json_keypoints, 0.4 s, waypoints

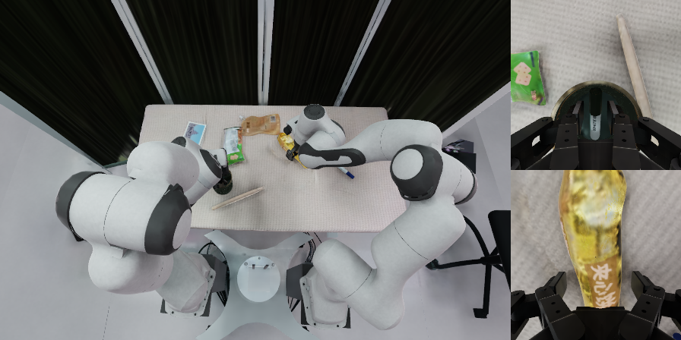R 520 -142 22, 0 0 -100, 63 -78 0, 72. L 359 165 85, 8 -33 -94, -97 -23 0, 28. Camera -26 21 1139, 38 2 -93, 8 -100 1
{"right": {"points": [519.9, -142.6, 141.8, 491.6, -106.4, 21.8, 549.2, -178.1, 21.8]}, "left": {"points": [349.7, 204.4, 197.9, 335.6, 159.6, 84.9, 381.9, 170.5, 84.8]}}

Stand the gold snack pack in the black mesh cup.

{"right": {"points": [518.2, -143.3, 143.4, 490.0, -107.7, 23.2, 547.8, -179.2, 23.6]}, "left": {"points": [349.8, 204.4, 197.9, 335.6, 159.7, 84.9, 381.9, 170.5, 84.8]}}
